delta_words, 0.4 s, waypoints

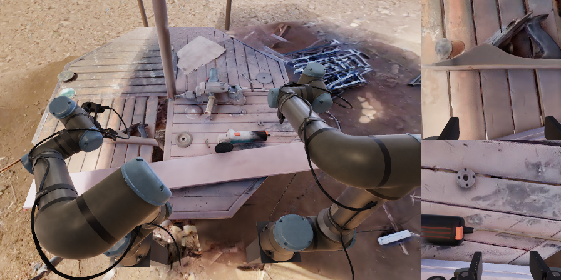R 373 893 669, -7 100 -1, 98 7 18, 52. L -472 857 546, 2 97 25, 100 0 -9, 87. Camera 1030, 0 85 53, 100 0 0

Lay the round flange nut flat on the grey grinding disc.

R left 60 down 40 away 60 tipright 2 open 1 L left 2 up 6 near 2 tipaway 0
